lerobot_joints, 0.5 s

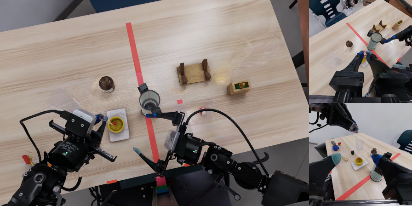R joints -8 35 -47 93 12 9 21, 207 32 172, 54 83 -13, 84 -54 0, 83. L joints 6 -72 32 123 -53 3 15, 257 116 211, 61 -53 -58, -65 -76 1, 5. Camera 148 15 779, 21 -5 -98, -21 -98 1
{"right_j1.pos": -7.6, "right_j2.pos": 34.8, "right_j3.pos": -46.8, "right_j4.pos": 93.4, "right_j5.pos": 11.9, "right_j6.pos": 8.7, "right_j7.pos": 20.6, "right_grip.pos": 89, "left_j1.pos": 5.6, "left_j2.pos": -72.1, "left_j3.pos": 31.7, "left_j4.pos": 122.9, "left_j5.pos": -53.4, "left_j6.pos": 3.2, "left_j7.pos": 15.4, "left_grip.pos": 5}

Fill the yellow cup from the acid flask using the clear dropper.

{"right_j1.pos": -7.6, "right_j2.pos": 34.8, "right_j3.pos": -46.8, "right_j4.pos": 93.4, "right_j5.pos": 11.9, "right_j6.pos": 8.7, "right_j7.pos": 20.6, "right_grip.pos": 89, "left_j1.pos": 7.3, "left_j2.pos": -71.8, "left_j3.pos": 32.9, "left_j4.pos": 122.2, "left_j5.pos": -51.6, "left_j6.pos": 3.6, "left_j7.pos": 13.5, "left_grip.pos": 0}
